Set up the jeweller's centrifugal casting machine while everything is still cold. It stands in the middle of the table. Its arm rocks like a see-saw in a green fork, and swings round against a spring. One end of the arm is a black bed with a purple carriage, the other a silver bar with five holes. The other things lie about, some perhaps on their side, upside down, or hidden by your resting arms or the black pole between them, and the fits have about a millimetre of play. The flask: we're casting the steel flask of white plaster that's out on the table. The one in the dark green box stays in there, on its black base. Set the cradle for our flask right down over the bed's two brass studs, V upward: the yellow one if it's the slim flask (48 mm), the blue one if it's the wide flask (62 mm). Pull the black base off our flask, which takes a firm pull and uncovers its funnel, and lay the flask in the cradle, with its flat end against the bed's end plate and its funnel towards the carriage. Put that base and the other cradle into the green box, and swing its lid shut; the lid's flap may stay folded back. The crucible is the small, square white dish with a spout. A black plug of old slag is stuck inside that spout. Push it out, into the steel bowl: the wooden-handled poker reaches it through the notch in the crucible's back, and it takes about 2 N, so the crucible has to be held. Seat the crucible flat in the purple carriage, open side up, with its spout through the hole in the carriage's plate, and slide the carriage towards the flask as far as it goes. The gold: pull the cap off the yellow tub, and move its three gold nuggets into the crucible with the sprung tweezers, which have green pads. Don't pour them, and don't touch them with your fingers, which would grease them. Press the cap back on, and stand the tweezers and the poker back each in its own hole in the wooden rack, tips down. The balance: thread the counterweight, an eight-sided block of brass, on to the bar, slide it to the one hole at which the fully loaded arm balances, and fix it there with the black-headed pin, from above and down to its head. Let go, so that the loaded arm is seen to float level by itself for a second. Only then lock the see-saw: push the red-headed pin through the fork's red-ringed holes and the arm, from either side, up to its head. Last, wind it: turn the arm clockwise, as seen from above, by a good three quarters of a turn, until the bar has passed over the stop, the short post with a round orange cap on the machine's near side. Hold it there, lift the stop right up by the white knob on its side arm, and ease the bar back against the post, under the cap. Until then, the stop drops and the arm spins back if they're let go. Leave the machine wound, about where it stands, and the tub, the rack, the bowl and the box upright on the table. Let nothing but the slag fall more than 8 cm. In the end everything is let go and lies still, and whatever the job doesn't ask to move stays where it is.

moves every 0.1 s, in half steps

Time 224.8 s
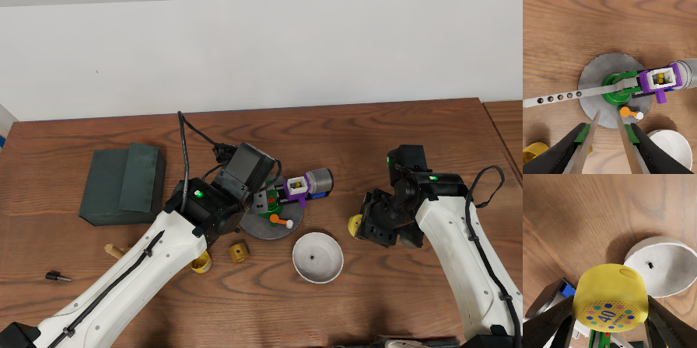C561 R554666308484598514463508407053 L491648318513584553599485499035

L437488443511528506500
L437490443513530507500
L439494444513530507500
L442500442515528507500
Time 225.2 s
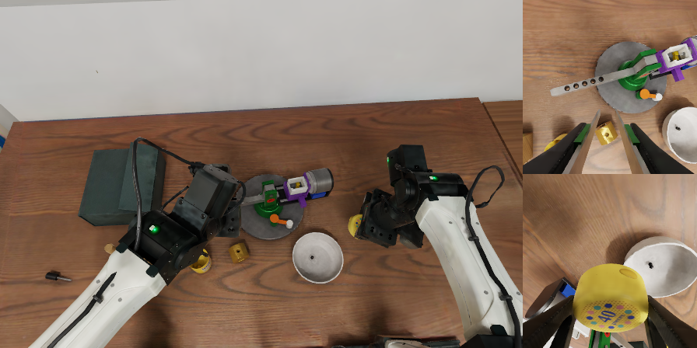C561 R554666308484598514463508407053 L480649309517582554598488487035

L444506443515528507500
L447512445513526507500
L449516448515524505500
L449522446515524505500
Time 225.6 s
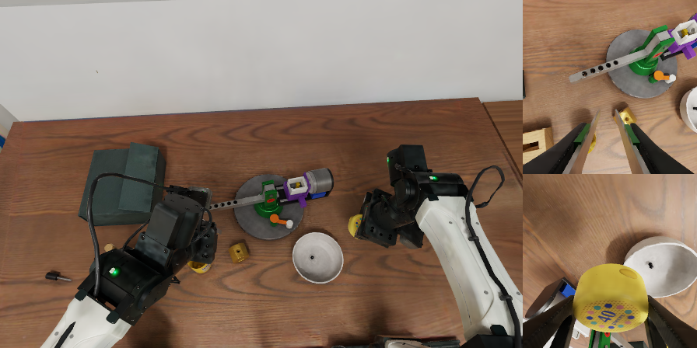C561 R554666308484598514463508407053 L472651301520580557597492478035

L451526446515522505500
L460526454515520505500
L469526462513518505500
L475526469509516504500
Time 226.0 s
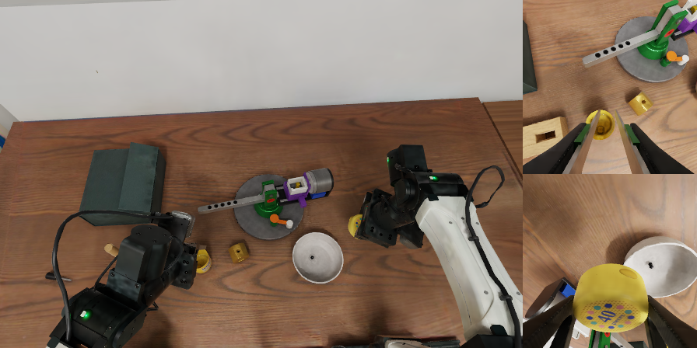C561 R554666308484598514463508407053 L462657292522577560595496470035

L480520476507514503500
L487514481507512503500
L494514489504510503500
L499516496500508502500
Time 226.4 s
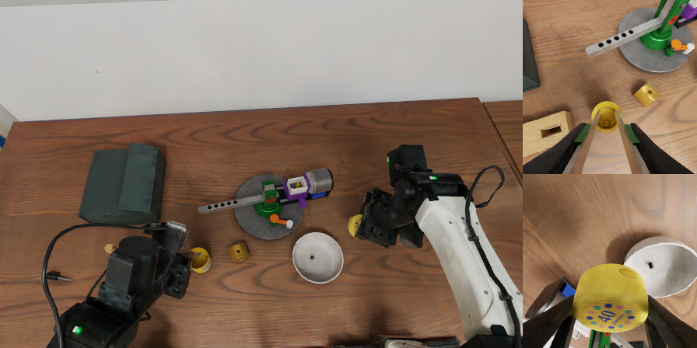C561 R554666308484598514463508407053 L460660290523576560594498467035

L500518500498506502500
L502520500496506501500
L502520502496504501500
L502522502496504501500
